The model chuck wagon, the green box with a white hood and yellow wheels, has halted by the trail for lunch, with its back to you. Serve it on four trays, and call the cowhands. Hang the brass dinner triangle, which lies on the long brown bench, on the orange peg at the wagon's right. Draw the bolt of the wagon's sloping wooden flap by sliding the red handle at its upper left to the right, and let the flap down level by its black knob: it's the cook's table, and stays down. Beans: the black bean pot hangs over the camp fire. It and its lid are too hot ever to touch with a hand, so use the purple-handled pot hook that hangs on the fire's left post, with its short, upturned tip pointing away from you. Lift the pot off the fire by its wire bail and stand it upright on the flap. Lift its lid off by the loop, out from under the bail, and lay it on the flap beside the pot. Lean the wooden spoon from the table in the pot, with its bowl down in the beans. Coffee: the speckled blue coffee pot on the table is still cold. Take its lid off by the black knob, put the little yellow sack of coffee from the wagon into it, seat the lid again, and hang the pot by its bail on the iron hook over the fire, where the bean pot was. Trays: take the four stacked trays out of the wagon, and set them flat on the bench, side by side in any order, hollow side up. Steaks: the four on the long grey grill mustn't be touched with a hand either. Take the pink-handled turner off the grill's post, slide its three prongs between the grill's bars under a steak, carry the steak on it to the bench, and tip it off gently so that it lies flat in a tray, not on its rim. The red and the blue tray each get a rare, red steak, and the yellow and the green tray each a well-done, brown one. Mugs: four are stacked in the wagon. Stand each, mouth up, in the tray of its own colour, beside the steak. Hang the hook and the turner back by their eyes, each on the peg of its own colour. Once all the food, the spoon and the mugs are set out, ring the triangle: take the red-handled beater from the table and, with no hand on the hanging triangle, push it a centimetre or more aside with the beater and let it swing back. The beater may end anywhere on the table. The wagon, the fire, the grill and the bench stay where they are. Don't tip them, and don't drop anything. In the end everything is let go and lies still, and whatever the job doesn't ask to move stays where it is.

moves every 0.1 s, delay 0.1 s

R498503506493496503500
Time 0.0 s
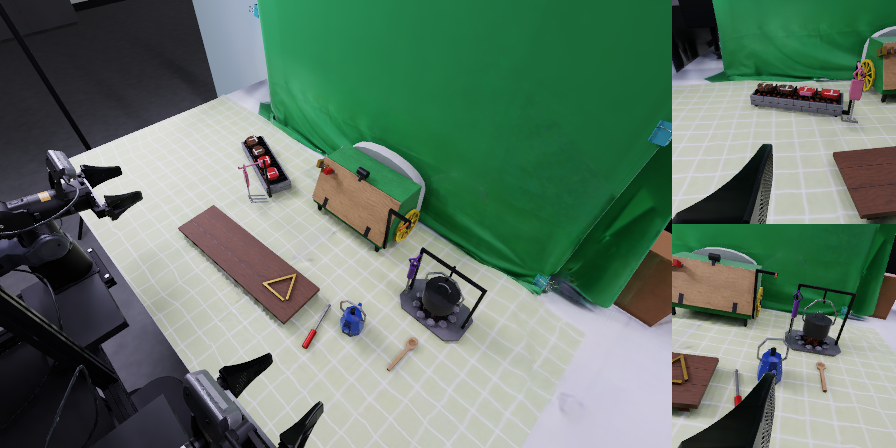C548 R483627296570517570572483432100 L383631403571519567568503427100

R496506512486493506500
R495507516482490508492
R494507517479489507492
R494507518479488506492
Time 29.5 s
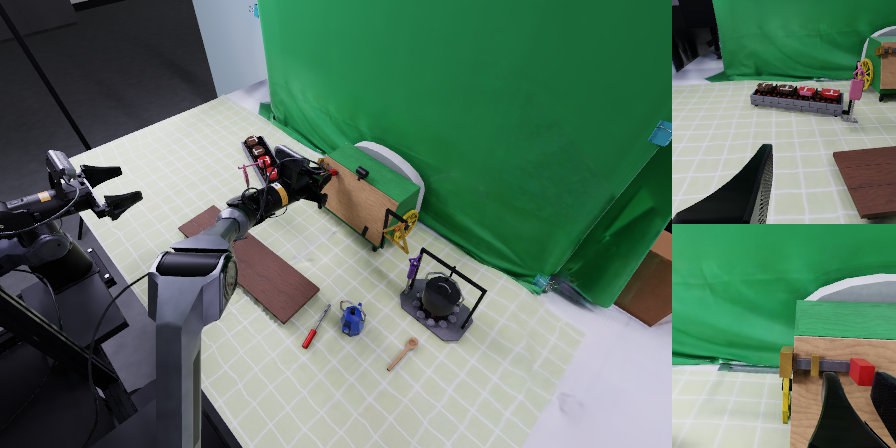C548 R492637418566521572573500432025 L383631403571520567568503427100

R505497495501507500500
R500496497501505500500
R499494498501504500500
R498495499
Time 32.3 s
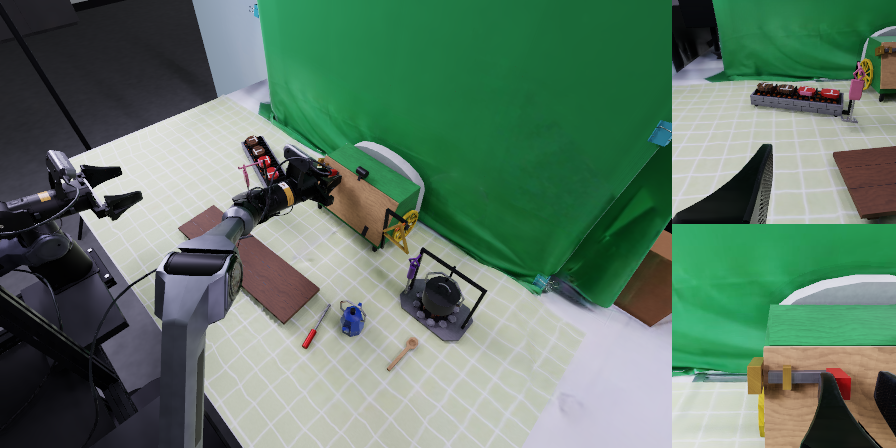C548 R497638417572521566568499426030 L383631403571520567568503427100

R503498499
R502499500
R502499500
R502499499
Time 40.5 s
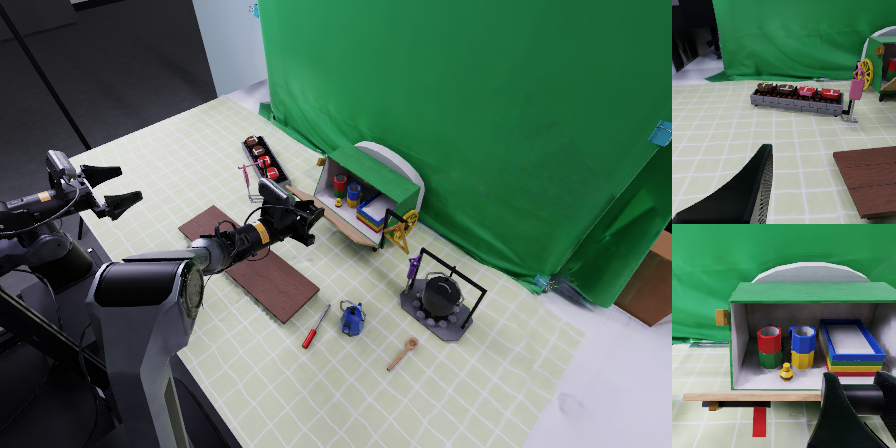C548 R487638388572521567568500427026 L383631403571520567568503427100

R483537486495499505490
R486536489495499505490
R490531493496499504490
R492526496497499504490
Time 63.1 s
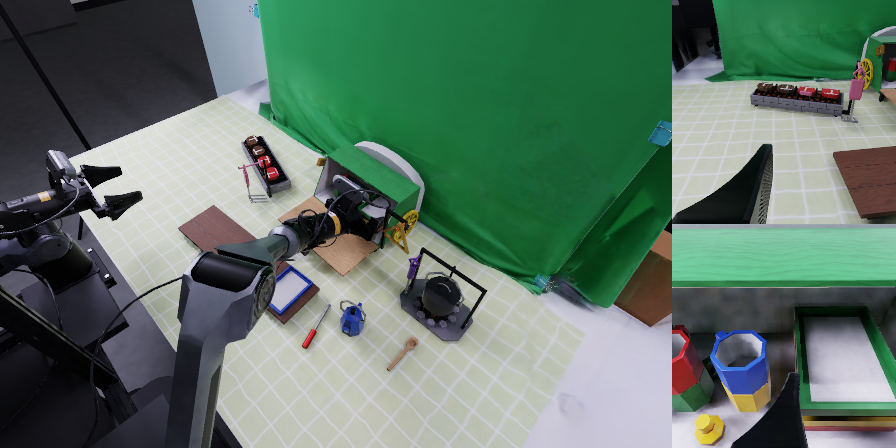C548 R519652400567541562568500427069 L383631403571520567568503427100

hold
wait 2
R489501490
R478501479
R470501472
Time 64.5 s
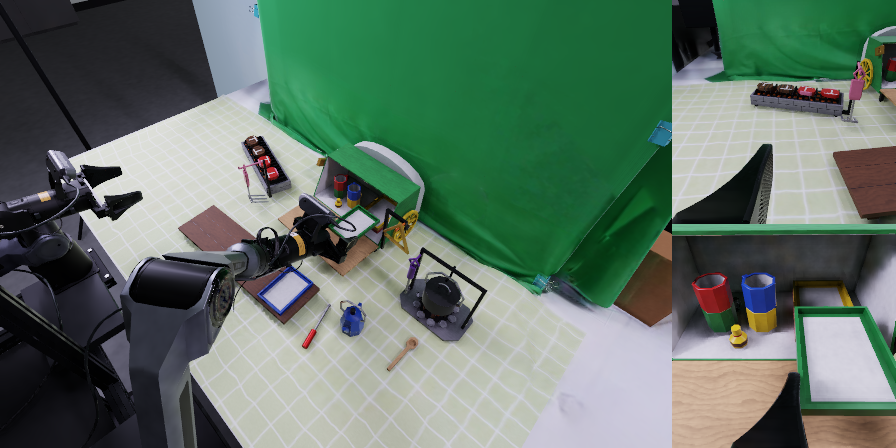C548 R501651383566542562568500427069 L383631403571520567568503427100

R475501481
R474503484
R468504484501500500490
R462506482501500500490
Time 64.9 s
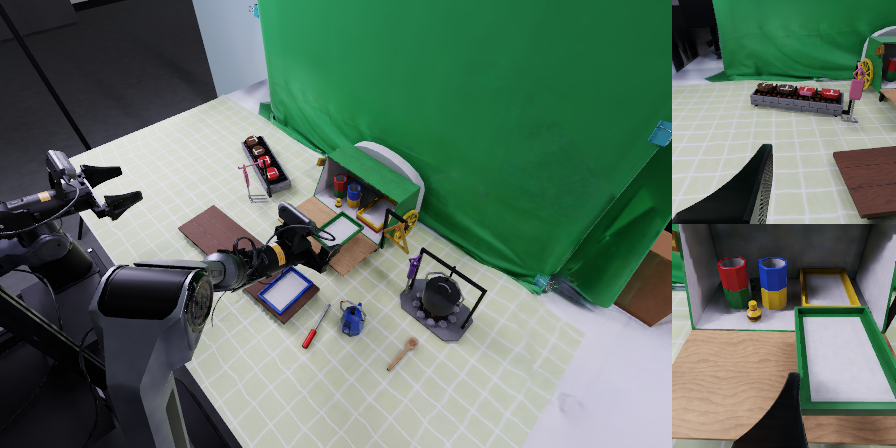C548 R491650378565541563570499429069 L383631403571520567568503427100

R472505486
R472504486500500499490
R469504485500499499490
R463506483
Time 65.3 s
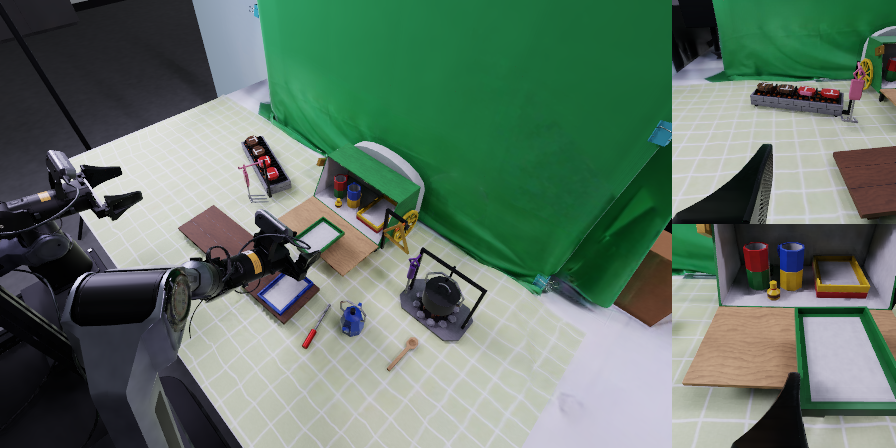C548 R480651374564541565571500430069 L383631403571520567568503427100

R472505487
R473505486500500500490
R469505484500499500490
R464506482
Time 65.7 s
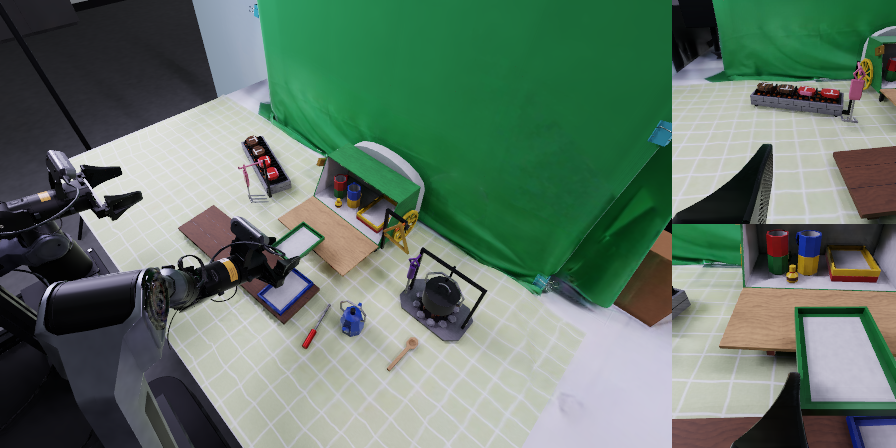C548 R469652371563542566573500431069 L383631403571520567568503427100

R473505486
R474505485501500499490
R471506484500500499490
R469507483500499499490
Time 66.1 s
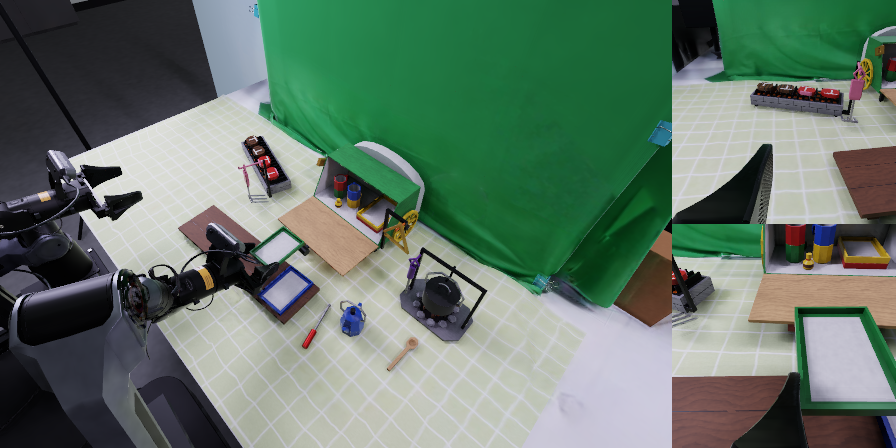C548 R458652368561541568574501433069 L383631403571520567568503427100

R475507485
R484513488
R490518491
R493520492
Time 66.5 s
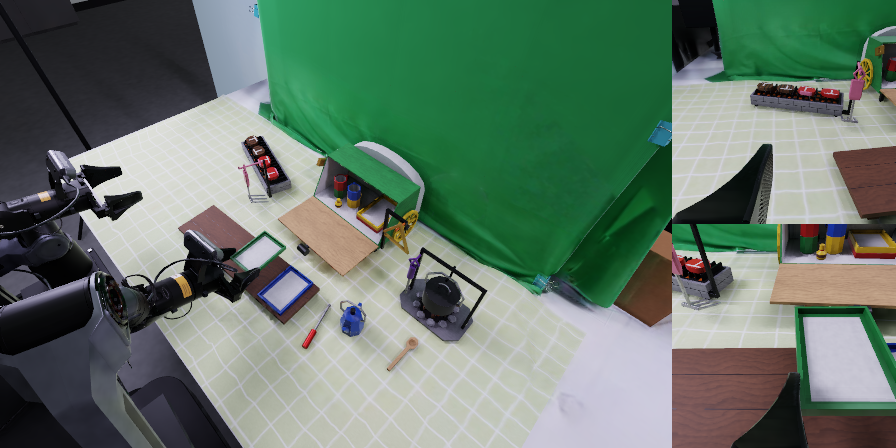C548 R449654365559541569575502434069 L383631403571520567568503427100

R497519494
R500516497
R502513498
R502512499
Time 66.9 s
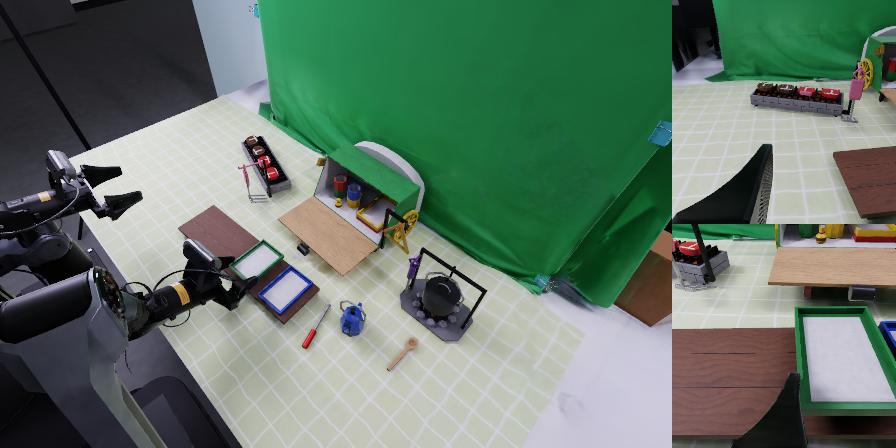C548 R448659363560542568574501433069 L383631403571520567568503427100

R502511500
R502511500
R502509500
R502505499
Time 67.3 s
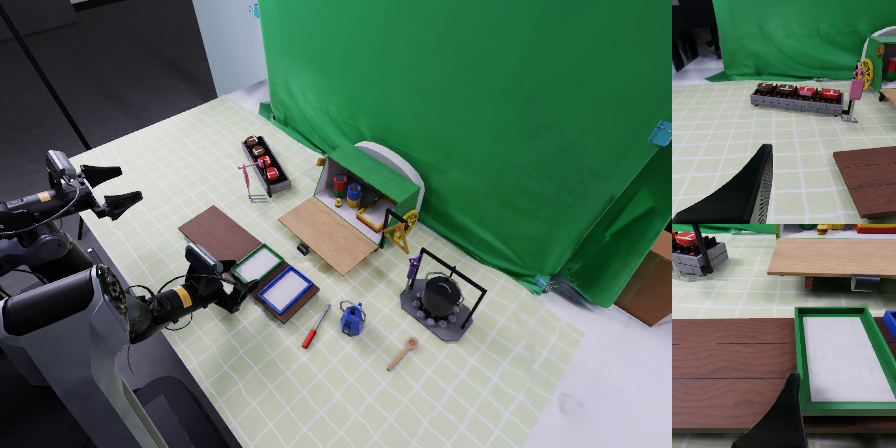C548 R448662364560542568575501433069 L383631403571520567568503427100

R502503499
R502502499
R502502499
R502502499
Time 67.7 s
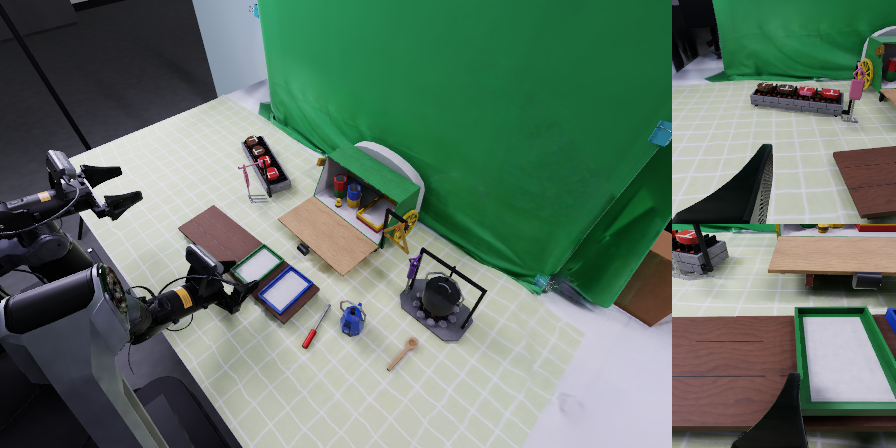C548 R448663364560542568575501433069 L383631403571520567568503427100

R502502499
hold
hold
hold
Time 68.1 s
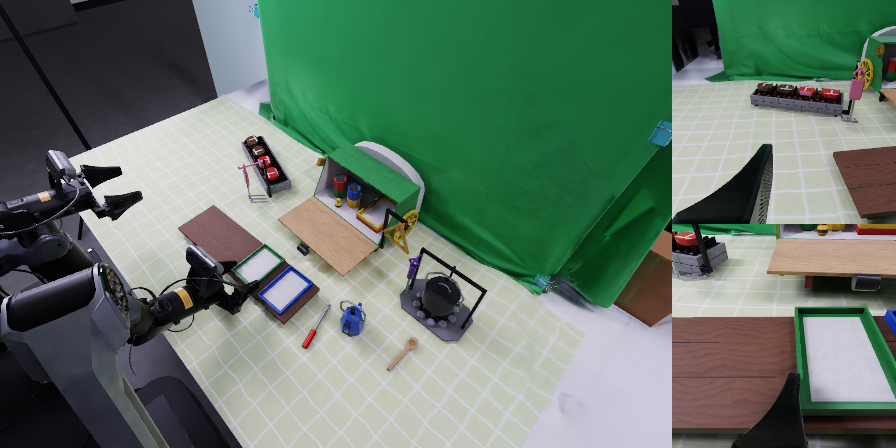C548 R448663364561541568575501434069 L383631403571520567568503427100

hold
hold
R500501499499500499514
R500501499499500500510
R500500499500500500506
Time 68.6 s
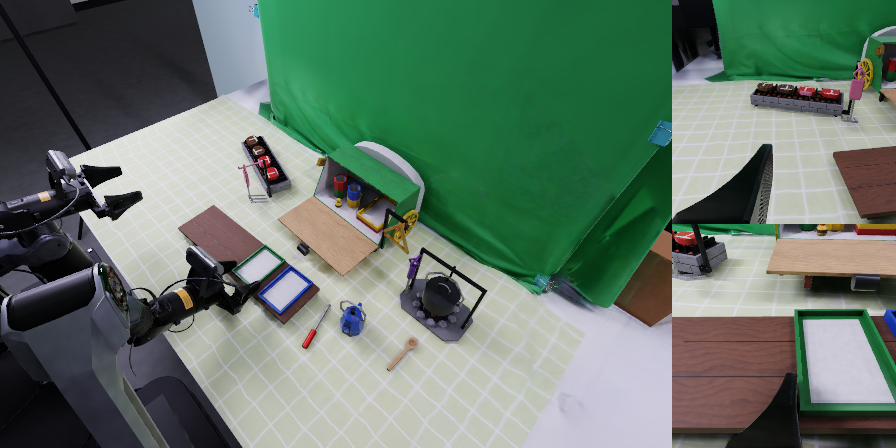C548 R448663364561540568575500433076 L383631403571520567568503427100

hold
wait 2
R502480500
R504461499
R517464504499501501500
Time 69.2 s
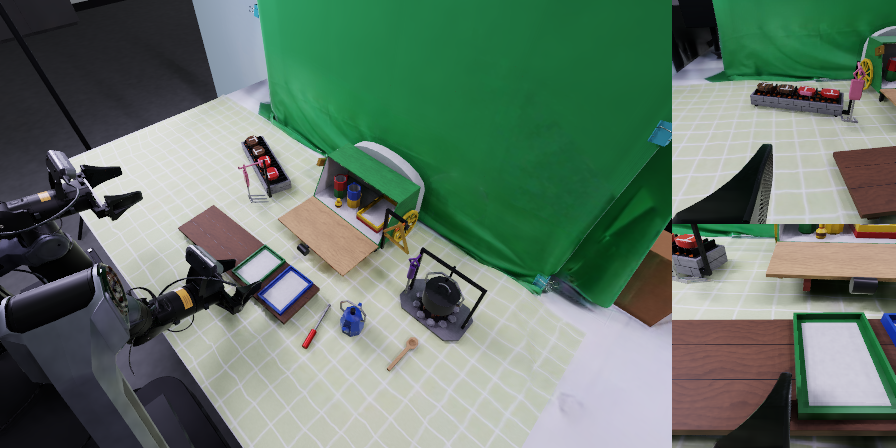C548 R449660364561540569575500434079 L383631403571520567568503427100

R530478509498502501500
R539491512498503501500
R540495515499502501500
R539495517500502501500
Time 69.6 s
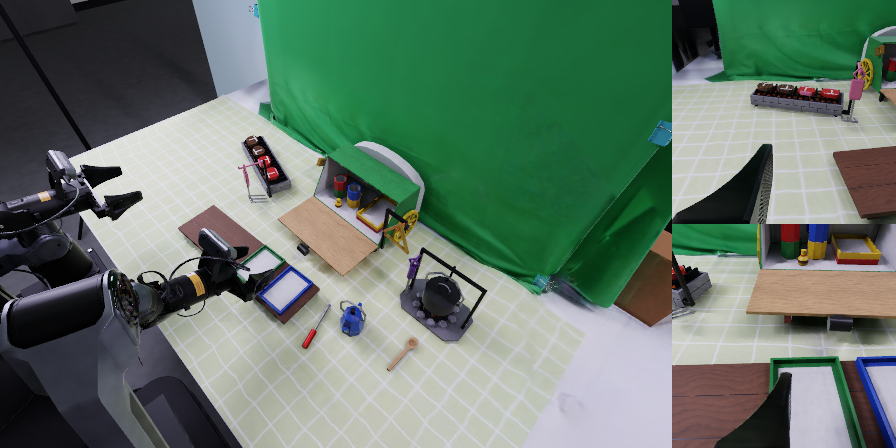C548 R459653365564541566572500431079 L383631403571520567568503427100

R538494519
R526494516501500502500
R526494516500500501505
R530495518500500501505
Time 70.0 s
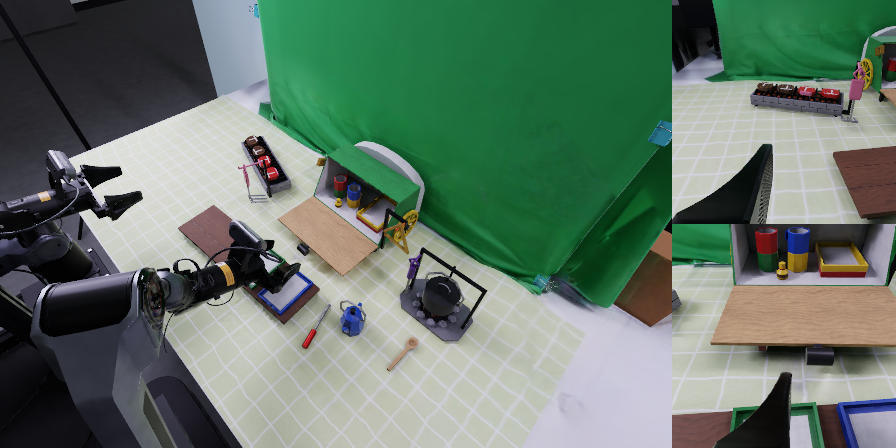C548 R471652369565542563570500428080 L383631403571520567568503427100

R537495519500500500500
R529497515
R528498516500500500500
R531498518
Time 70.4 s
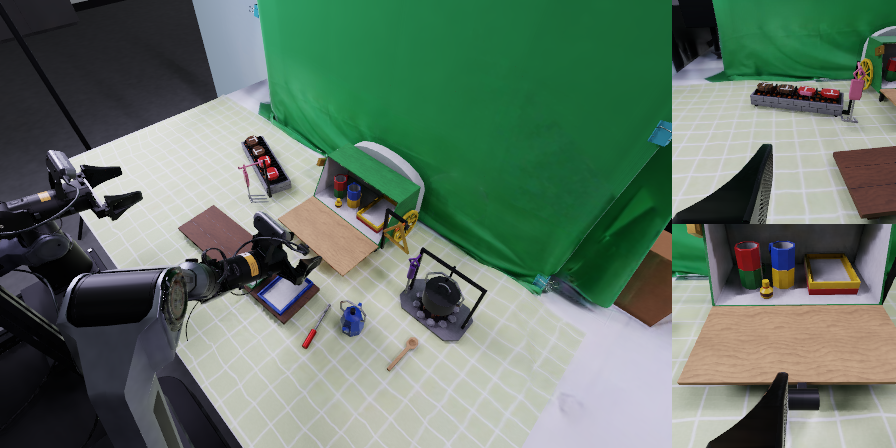C548 R482651373566541562568501427084 L383631403571520567568503427100

R537498521
R528498516500499499500
R527499518
R529500522
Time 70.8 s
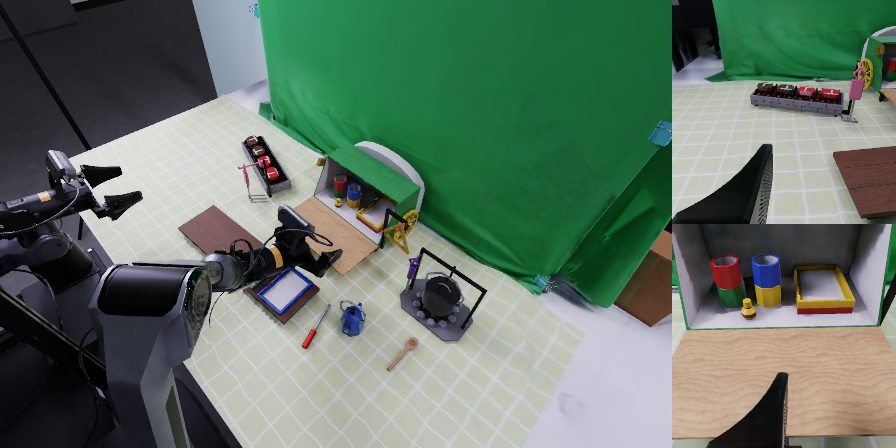C548 R493651378567541562567501426084 L383631403571520567568503427100

R533501525
R526500519
R520501518
R516501519500498499500
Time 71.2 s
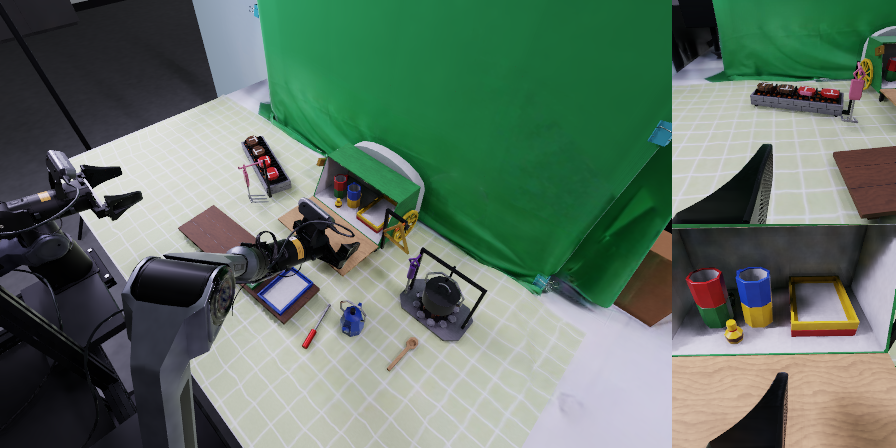C548 R503652384567541562567501426084 L383631403571520567568503427100

R515502519
R513501516
R511500514
R509499512
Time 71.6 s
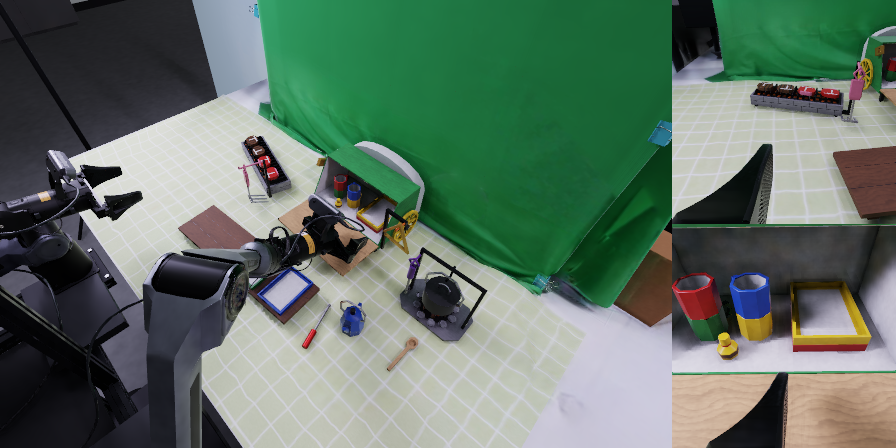C548 R507654388567540562568500426084 L383631403571520567568503427100

R508499511
R508499510
R508499509
R508499509
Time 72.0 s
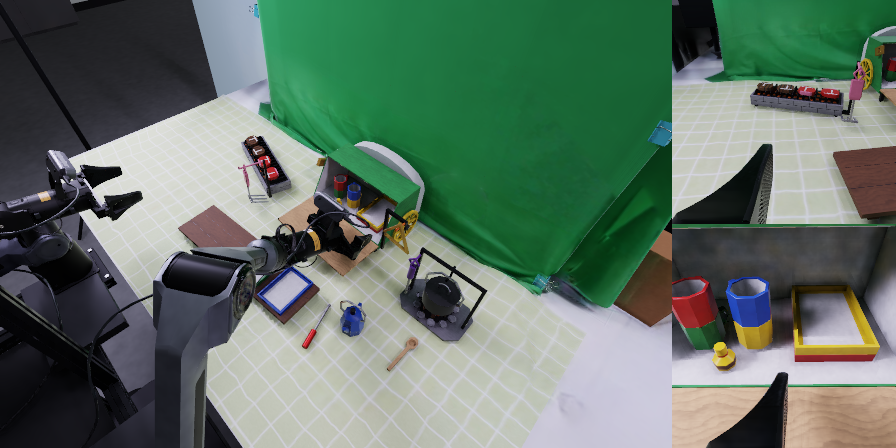C548 R510655391567541562568500427084 L383631403571520567568503427100

R506498508
R503497506
R502497504
R501497504
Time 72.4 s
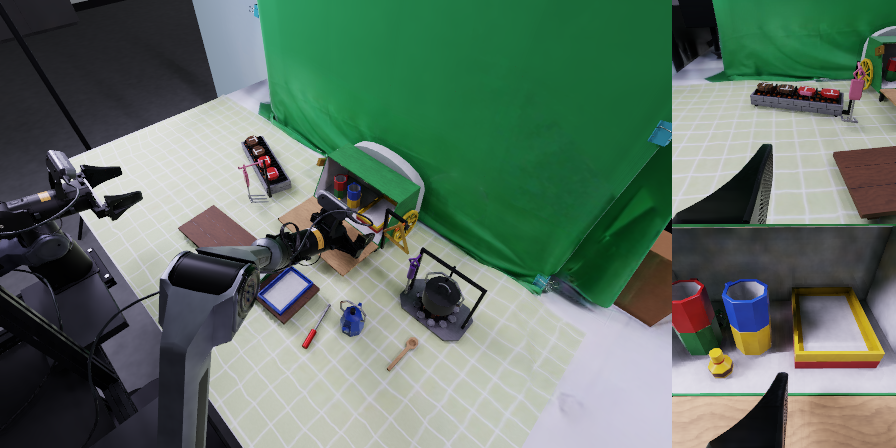C548 R511655392567541562568500427084 L383631403571520567568503427100

R501497504
R501497504
R501497502
R501499501
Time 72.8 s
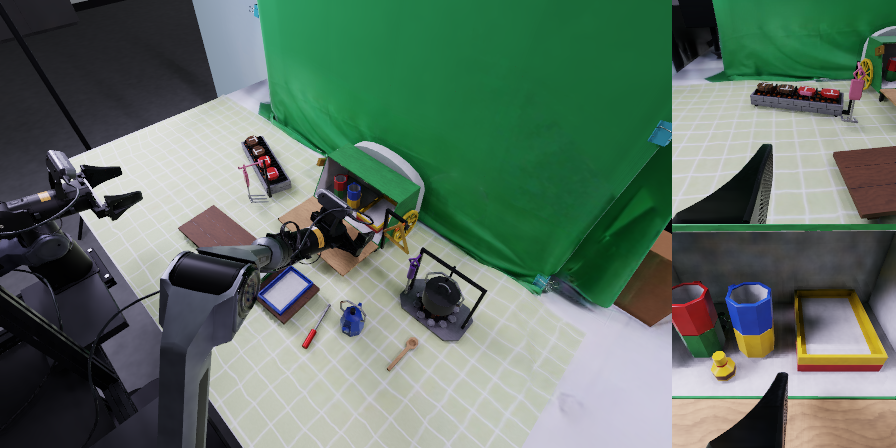C548 R511655393567541563569500427084 L383631403571520567568503427100

hold
hold
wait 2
R508503507
R514505512
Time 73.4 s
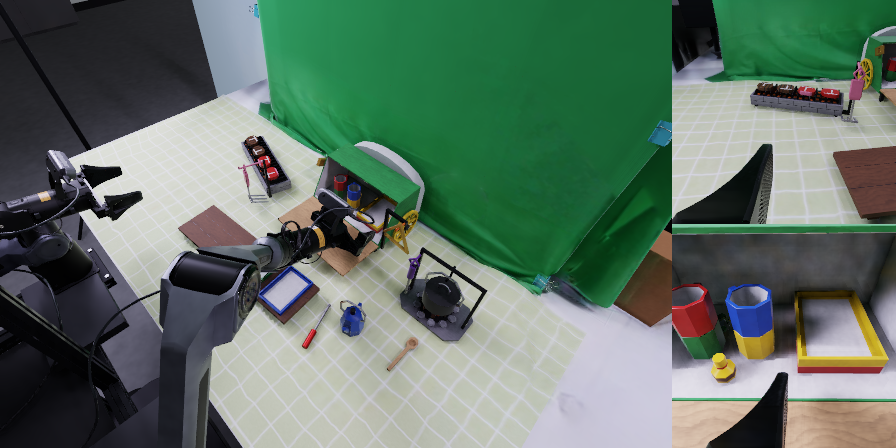C548 R511655393566540563569500427084 L383631403571520567568503427100

R513505510
R512504509
R511503509
R507502507
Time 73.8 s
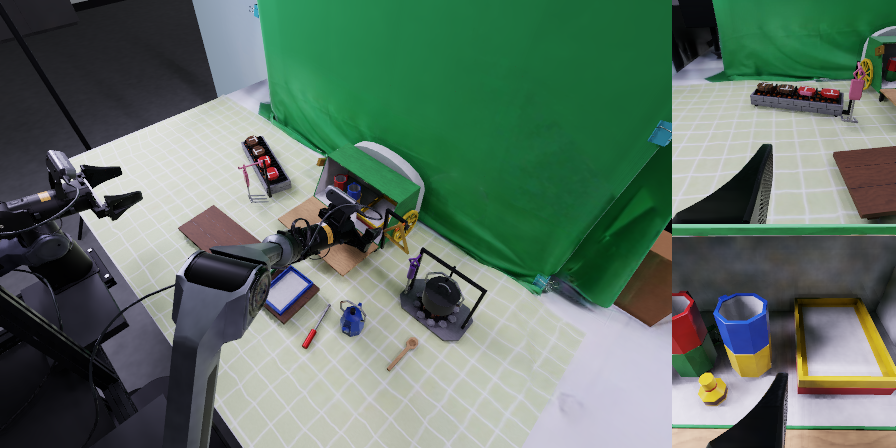C548 R516656397566540563569500428084 L383631403571520567568503427100

R507502506
R507502506
R507501506
R505501503
